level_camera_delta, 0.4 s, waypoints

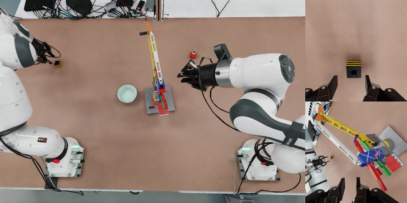R 100 631 358, -60 72 34, 56 69 -45, 26. L -694 993 715, 26 96 -3, 9 0 100, 54. Camera 1060, -2 93 38, 100 3 0

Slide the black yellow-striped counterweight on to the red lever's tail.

R500500500500500500501 L506530501501499500501
